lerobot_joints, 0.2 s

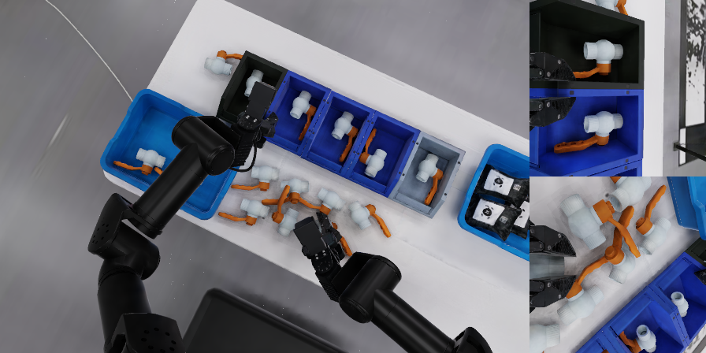R joints -46 -22 82 -100 -61 49 -38, 405 80 29, 51 35 -78, 77 -59 24, 29. L joints -32 35 -24 -82 65 57 29, 587 308 67, 57 1 -82, 2 -100 0, 23. Camera 210 125 1410, 17 8 -98, 45 -89 0
{"right_j1.pos": -46.3, "right_j2.pos": -22.4, "right_j3.pos": 82.0, "right_j4.pos": -100.0, "right_j5.pos": -60.6, "right_j6.pos": 48.8, "right_j7.pos": -37.6, "right_grip.pos": 27, "left_j1.pos": -31.6, "left_j2.pos": 35.3, "left_j3.pos": -24.2, "left_j4.pos": -81.6, "left_j5.pos": 64.8, "left_j6.pos": 57.2, "left_j7.pos": 29.1, "left_grip.pos": 21}

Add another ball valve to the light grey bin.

{"right_j1.pos": -46.4, "right_j2.pos": -22.9, "right_j3.pos": 80.8, "right_j4.pos": -101.6, "right_j5.pos": -62.8, "right_j6.pos": 49.9, "right_j7.pos": -39.3, "right_grip.pos": 0, "left_j1.pos": -31.4, "left_j2.pos": 35.3, "left_j3.pos": -24.2, "left_j4.pos": -81.6, "left_j5.pos": 64.8, "left_j6.pos": 57.3, "left_j7.pos": 29.1, "left_grip.pos": 0}
